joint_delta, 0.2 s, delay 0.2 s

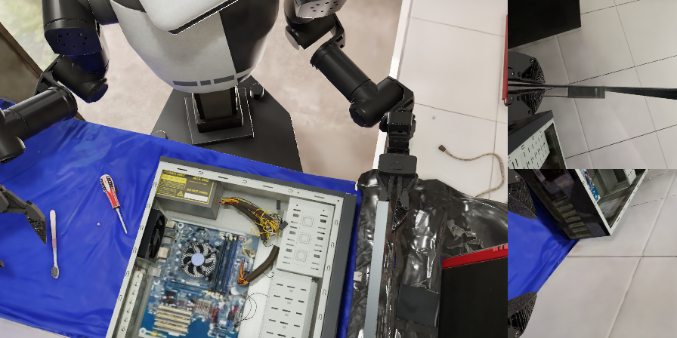R joints 3 -8 -47 -128 31 48 92, 379 -456 236, 76 29 -58, 35 -94 0, 92. L joints 15 2 30 -109 6 -15 -50, 460 314 287, 90 -41 15, -35 -89 -30, 5. Camera 579 4 1202, -31 5 -95, 18 98 0

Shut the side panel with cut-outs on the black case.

L562529453471474452570495
